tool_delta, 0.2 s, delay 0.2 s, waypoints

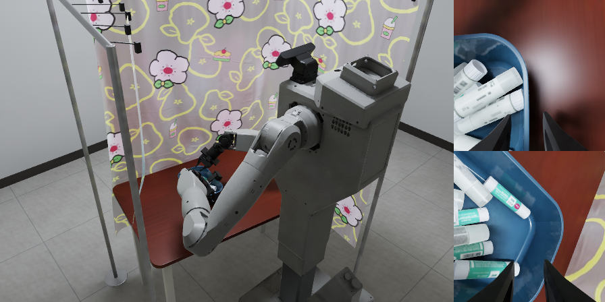R -137 1196 1603, -65 76 -5, -72 -59 37, 27. L -77 1245 1449, 40 82 40, 49 17 -85, 29. Camera 1307, 0 56 83, 100 0 0

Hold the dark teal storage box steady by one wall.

R517521524530505454501 L500499501500500499471
